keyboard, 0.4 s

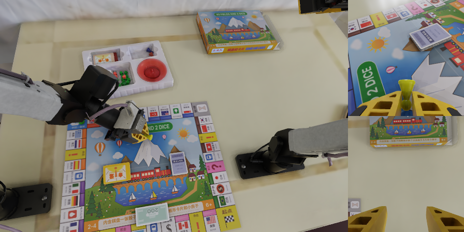R 342 257 419, -6 89 45, 99 -1 16, 37. L -35 519 198, 83 52 -22, -29 5 -96, 8. Camera 558, 9 89 45, 100 -10 0

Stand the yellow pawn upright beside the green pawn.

R> x1 L> d1 x5
